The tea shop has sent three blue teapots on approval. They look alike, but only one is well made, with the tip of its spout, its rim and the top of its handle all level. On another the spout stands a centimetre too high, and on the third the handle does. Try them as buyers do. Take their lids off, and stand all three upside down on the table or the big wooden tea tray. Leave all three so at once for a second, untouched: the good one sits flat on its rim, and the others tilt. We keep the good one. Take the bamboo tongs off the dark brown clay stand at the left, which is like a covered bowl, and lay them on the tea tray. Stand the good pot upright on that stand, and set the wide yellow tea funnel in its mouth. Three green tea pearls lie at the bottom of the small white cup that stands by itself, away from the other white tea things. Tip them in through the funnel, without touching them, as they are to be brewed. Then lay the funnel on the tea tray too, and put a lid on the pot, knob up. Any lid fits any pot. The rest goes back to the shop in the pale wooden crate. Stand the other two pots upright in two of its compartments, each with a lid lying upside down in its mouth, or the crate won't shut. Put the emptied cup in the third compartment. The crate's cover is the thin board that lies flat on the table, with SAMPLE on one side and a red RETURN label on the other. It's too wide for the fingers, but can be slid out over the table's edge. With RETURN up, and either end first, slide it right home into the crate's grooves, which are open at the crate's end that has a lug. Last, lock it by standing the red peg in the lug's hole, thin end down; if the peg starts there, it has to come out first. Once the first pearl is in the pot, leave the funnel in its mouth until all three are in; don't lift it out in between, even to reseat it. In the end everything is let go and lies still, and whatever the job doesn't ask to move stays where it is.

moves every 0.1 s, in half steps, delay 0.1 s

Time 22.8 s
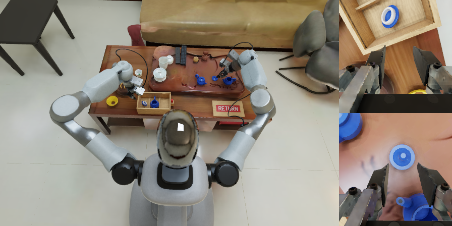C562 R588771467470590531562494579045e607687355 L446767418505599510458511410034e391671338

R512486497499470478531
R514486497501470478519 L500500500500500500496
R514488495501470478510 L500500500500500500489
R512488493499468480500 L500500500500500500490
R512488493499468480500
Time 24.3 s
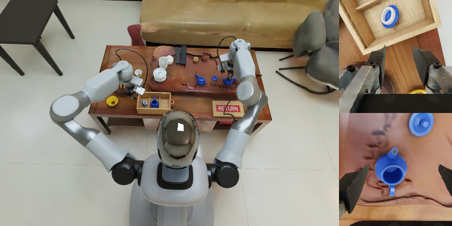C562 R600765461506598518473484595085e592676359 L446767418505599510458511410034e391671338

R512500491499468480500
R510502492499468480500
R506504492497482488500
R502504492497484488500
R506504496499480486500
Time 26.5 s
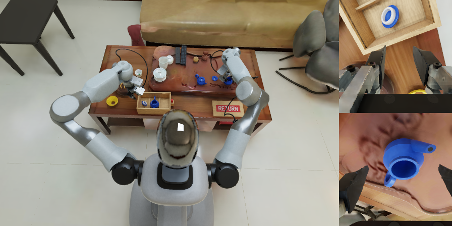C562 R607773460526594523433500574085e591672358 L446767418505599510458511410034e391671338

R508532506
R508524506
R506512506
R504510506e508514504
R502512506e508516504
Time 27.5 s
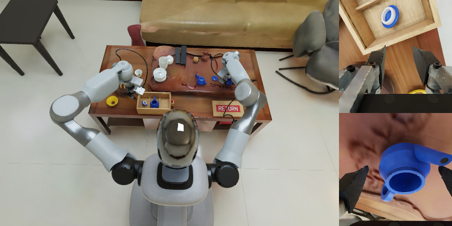C562 R609781462526594523433500574085e592679360 L446767418505599510458511410034e391671338

R502506504
R500502504502500500465
R500500502502500500465
R500500500500500500473
R502498500500500500489
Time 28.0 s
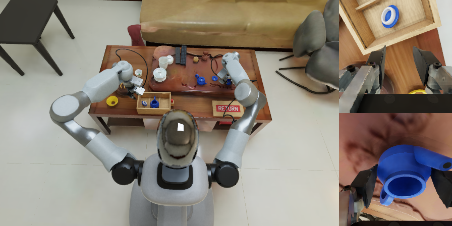C562 R609783462526594524433500574062e592679361 L446767418505599510458511410034e391671338

R502498502500500500489
R502498502500500500489
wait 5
R496474498500500502490 L518494495491492488540
R492448496498502506490 L534488492485482477540
R471436489499506520490 L536484498485478473540
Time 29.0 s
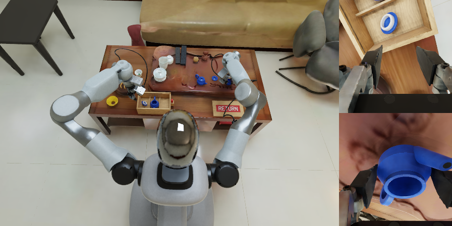C562 R609780462525594522433500574062e593678360 L449766416510599506462510408052e391672338

R455444482500510532490 L536484496483478473523
R449456472500510538490 L536484496483478473512
R443464471500508538490 L536482496483476473500e498506502
R440468467498508538490 L536484494483476473500e498504500
R436470467496508538490e551506470 L532486497483478475500
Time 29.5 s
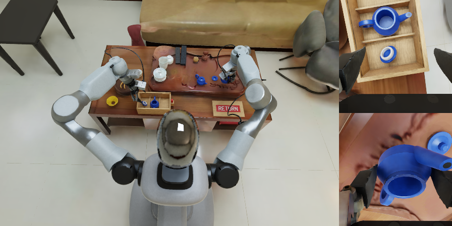C562 R597769456497598520442482580062e601674353 L460762414536593495483501402084e390676339

R438472467498508536490e553512468 L532486497483478473500
R434476469498510538490 L534486494483478473500
R432478465496508538490 L536484496483478473500
R434474465498508538490 L538484494483478473500
R436476465498510538490 L536486496483478473500
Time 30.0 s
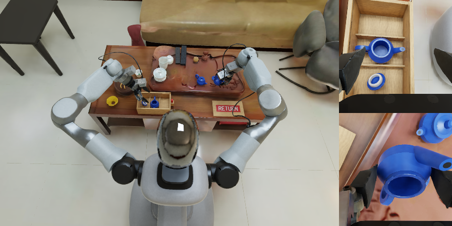C562 R581763447466592518458468585062e613676345 L469758412559580490501487401084e387681338

R434476465498510538490 L538486492483480473500
R434478463498508538490 L540486490483480473500
R434478463498508538490 L540486490483480473500
R434480463496508536490 L540488490481480473500
R432482461496508536490 L542488490481480473500
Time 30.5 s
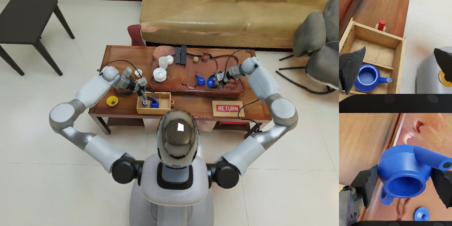C562 R564757439439576521479459589062e624680336 L479754411579560492515469406084e382689335

R432484461496508538490e542540462 L542488490483480473500
R434486459496508538490e540544462 L540488490483480473500e487516485
R432484461496510538490 L540488490481480473500e489516486
R430482459496508538490 L540490490481480473500
R430484457496508538490 L542490490483480473500
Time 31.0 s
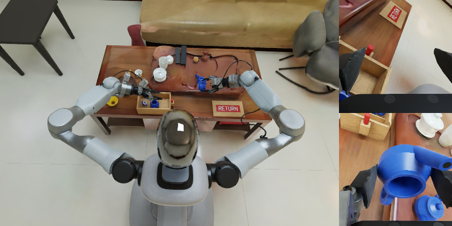C562 R548753430418552525501458591062e632689328 L489750410593537501522449417084e378694332

R432486457498508538490 L544488490483482473500
R432484455498506538490 L544488490481482473500
R432484455496506538490 L542490492481480473500
R459492472497504522490 L526494491489490484500
R463494474497504518490 L524496491491492486500
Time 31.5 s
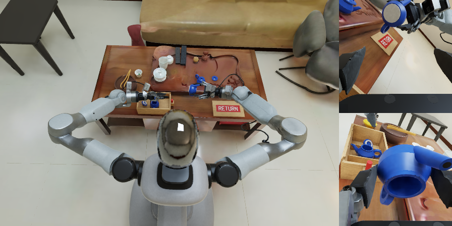C562 R532749421408525531521464591062e637696322 L499747409598516514521432430084e376700329

R461484480499506524490 L526490501491486482500
R457490470497504524490 L528498493489488482500
R475494481497502514490e506526494 L518496493494496490500
R479492485499500512490e506526494 L514498497494496492500
R479490489501502512490 L514494501494494490500
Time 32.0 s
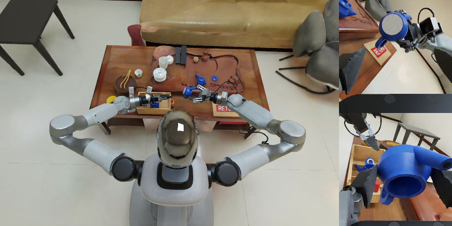C562 R525747417407510534530470591062e638701321 L504746408597505522519425437084e376703330

R477494485499502512490 L516500497494494492500
R481492487498502510490 L512498499496496494500
R483494489500502508490 L510496498498496494500
R486492491500502506490e504520494 L508496500498496494500
R488494491500500506490e504522494 L508498498
